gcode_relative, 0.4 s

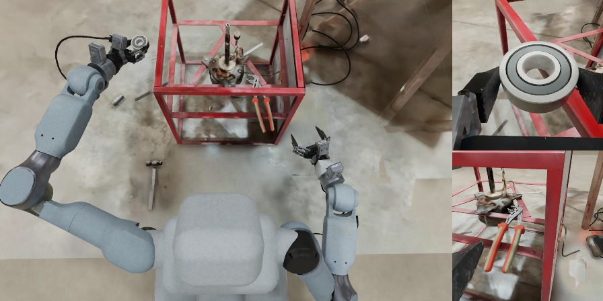R 420 -324 543, 93 27 -26, 29 -96 4, 101. L 735 300 660, 83 -38 -42, -40 -92 3, 64. Camera 29 -9 1514, 31 -1 -95, -1 -100 1

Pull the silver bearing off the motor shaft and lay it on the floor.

T2 G91 G1 X-19.4 Y37.2 Z-39.0 A-0.3 B-0.2 C3.4 S23.5
